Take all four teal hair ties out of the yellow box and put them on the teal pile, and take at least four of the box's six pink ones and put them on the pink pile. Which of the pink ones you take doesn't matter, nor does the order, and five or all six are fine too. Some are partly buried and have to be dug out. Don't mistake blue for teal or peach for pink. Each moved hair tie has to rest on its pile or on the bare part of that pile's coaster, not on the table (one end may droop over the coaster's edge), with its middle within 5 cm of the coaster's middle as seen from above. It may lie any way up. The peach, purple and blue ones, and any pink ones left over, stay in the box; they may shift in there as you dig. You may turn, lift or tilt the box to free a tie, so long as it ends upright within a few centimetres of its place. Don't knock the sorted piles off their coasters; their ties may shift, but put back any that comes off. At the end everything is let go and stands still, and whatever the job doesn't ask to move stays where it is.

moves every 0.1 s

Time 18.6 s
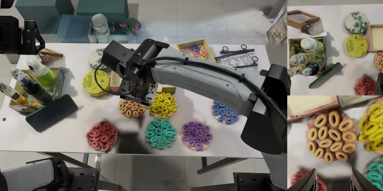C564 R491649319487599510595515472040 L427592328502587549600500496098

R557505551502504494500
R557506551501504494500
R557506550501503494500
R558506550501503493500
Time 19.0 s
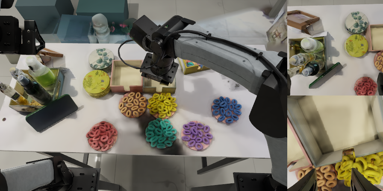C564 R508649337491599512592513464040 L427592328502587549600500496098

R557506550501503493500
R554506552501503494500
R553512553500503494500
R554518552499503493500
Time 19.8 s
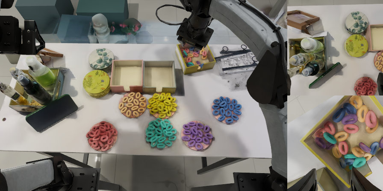C564 R538648369500598517588508452040 L427592328502587549600500496098

R527530522498499496500
R523535518497498497500
R517530511496498497500
R512524507497499498500
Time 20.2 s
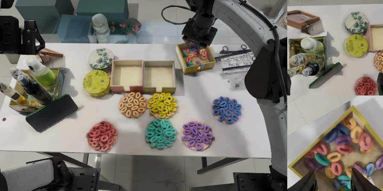C564 R543653373502599516588506453040 L427592328502587549600500496098

R508517504498499498500
R507514502
R508515502497499498500
R508515501497499498500
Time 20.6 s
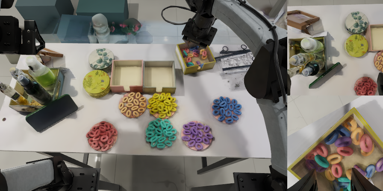C564 R544654374502599516588506453040 L427592328502587549600500496098

R507514502
R506510501
R503505501
hold
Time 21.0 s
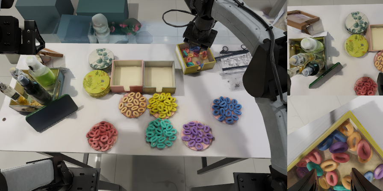C564 R545658374504599514589503454040 L427592328502587549600500496098

hold
hold
hold
hold
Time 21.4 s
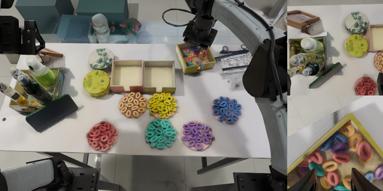C564 R545657374503599515589504454040 L427592328502587549600500496098

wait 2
R503507500500501498500
R506513500499502496500
R506514499498502496500
R505518498497503496500
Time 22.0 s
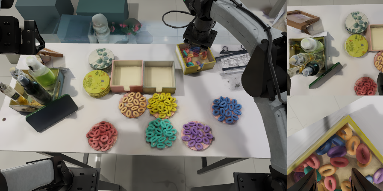C564 R546660375507599514589501453040 L427592328502587549600500496098

R504517499498503497500
R503511500499503498500
R502509500
R501509501499502499500
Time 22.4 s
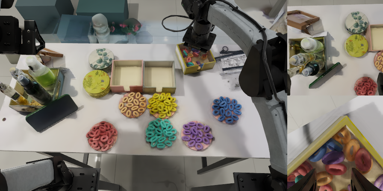C564 R547663375509599512588498453040 L427592328502587549600500496098

R501511500
R501510499
R501508499
R501508499499502499500
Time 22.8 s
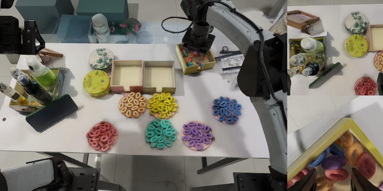C564 R547666375510599511588497453040 L427592328502587549600500496098

R501509498
R501508498
R500504499
R500504499499502500495
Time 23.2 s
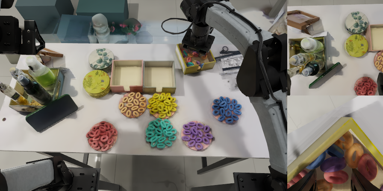C564 R547667375510599511588496453039 L427592328502587549600500496098

R500504499499502500495
R500504499499502500494
R500503499499502500494
R500503499499502500494
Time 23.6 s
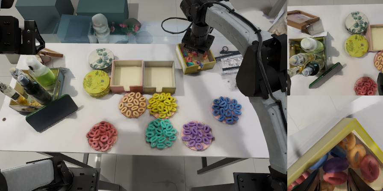C564 R547667375510599511588497452031 L427592328502587549600500496098

R500503498499501500494
R501503498499501500494
R501503498499500500494
R501503498499500499494
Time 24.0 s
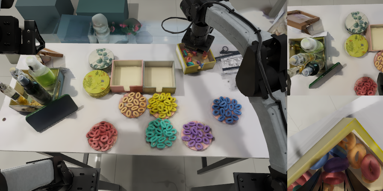C564 R547667375510599511587497451026 L427592328502587549600500496098

R501503497499500499494
R501503498499500500495
R501503498499500500507
R501503497
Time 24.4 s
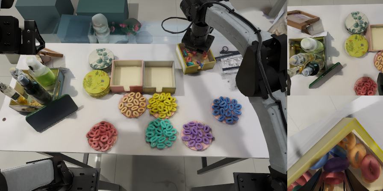C564 R547667375510599511587497451025 L427592328502587549600500496098

R501503497
R501503497
R501503497
R501503497
R501503497
R501503497
R501503497
R500493498501500500500
R500483500503500501500
R500470501505500502500
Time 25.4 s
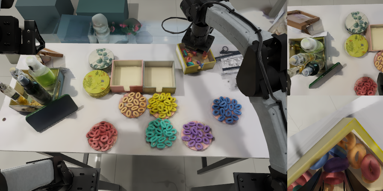C564 R547667375510599511587497451025 L427592328502587549600500496098

R499458503508500503500
R497444502511499504500
R495430503514498505500
R488433498511487505500
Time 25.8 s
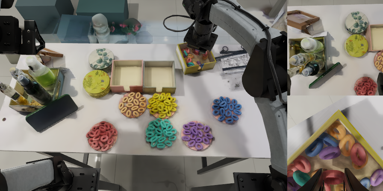C564 R548660373509599513588498452025 L427592328502587549600500496098

R482443491506476505500
R476458481501466503500
R471468475497460503500
R469469476498462504500
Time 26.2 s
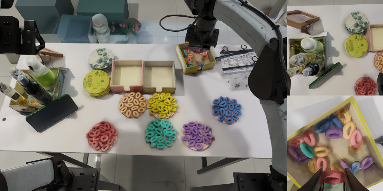C564 R545654368506599511597497476025 L427592328502587549600500496098

R470467480500465505500
R478466488503476505500
R484467495504484506500
R487469498505490506500
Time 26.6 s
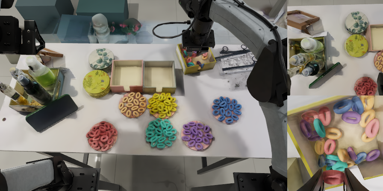C564 R542653364503600507600497496025 L427592328502587549600500496098

R488470500506493506500
R489470501506495505500
R489470500506495505500
R489472502506496505500
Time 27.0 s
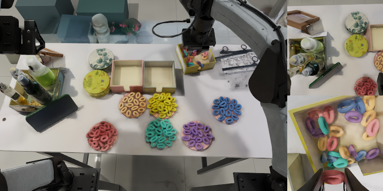C564 R541650363501600509600499499025 L427592328502587549600500496098

R492479502505497504500
R495489502503499502500
R498497502
R499500502
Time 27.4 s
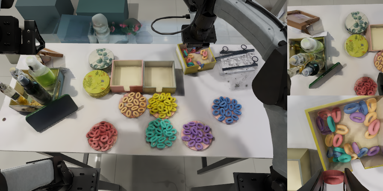C564 R539646363498599511600501502025 L427592328502587549600500496098

R499500502
hold
hold
R491501494500500501500
R482502486
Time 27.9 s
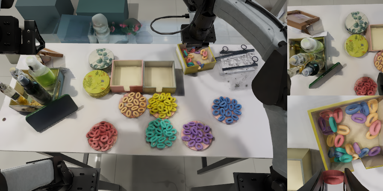C564 R538645363498599512600502503025 L427592328502587549600500496098

R468504473499498502500
R459505461498498503500
R454506455498499504500
R454506453497500504500
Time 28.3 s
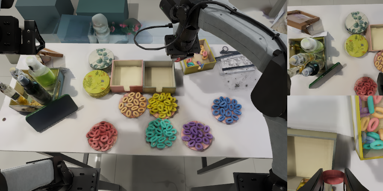C564 R523646352494599513599505510025 L427592328502587549600500496098

R455507453497501504500
R455508454497502504500
R456509454497502504500
R456509454497502504500
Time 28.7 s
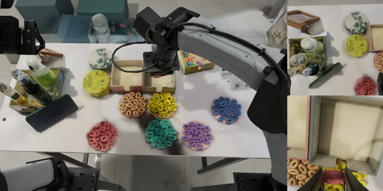C564 R507647339489599512599510514025 L427592328502587549600500496098

R457509454497502504500
R457508455497502503500
R457509455497502503500
R455510457497502503500
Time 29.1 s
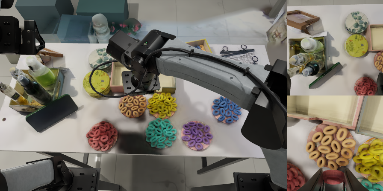C564 R489647320483598511597515519025 L427592328502587549600500496098

R452511460497502504500
R450515462497502503500
R452521461497502502500
R453523461497502501500
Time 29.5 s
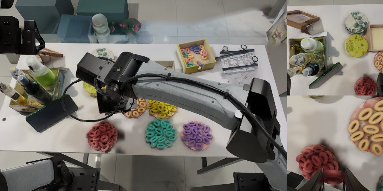C564 R471646306475596510595522522025 L427592328502587549600500496098

R461524467497502500500
R469525474497502499500
R481534484497504498500
R488542490498504497500
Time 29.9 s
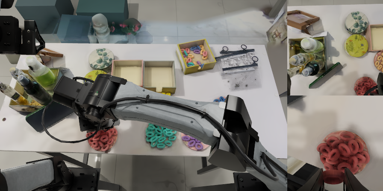C564 R459649297472595508594526524025 L427592328502587549600500496098

R494544495498504496500
R502545497498503494500
R507541499498503493500
R510536500498503493500
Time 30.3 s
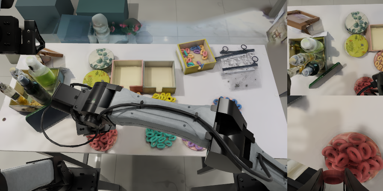C564 R457653296470595509593528523025 L427592328502587549600500496098

R509532500498503493514
R509530500498503493508
R509528500498503493500
R509528500498502494500
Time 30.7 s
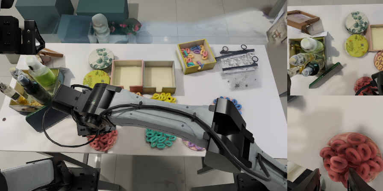C564 R457655295471595508594526522033 L427592328502587549600500496098

R508525500499502494500
R506516501500501496500
R503507502
R501501502
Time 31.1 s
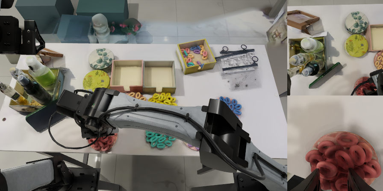C564 R459661295476597507595522521033 L427592328502587549600500496098

R500499502
hold
hold
hold
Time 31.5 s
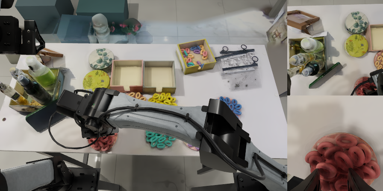C564 R459661295476597508595522521033 L427592328502587549600500496098

hold
R499486500500500503500
R499473500501500505500
R509464511502500506500
R519453521504499508500
R531454536505497507495
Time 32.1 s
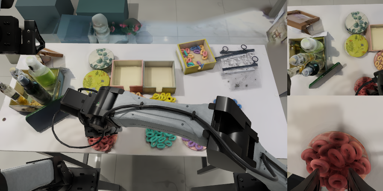C564 R463658297475596509595523520032 L427592328502587549600500496098

R542462550505496505495
R549475555504495502494
R551484552504493500494
R549485547503491500494
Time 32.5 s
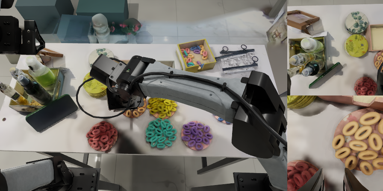C564 R480655316477596513596520520023 L427592328502587549600500496098

R547481546504490501494
R546479547504490502494
R546479548505490503500
R546480548505489502500
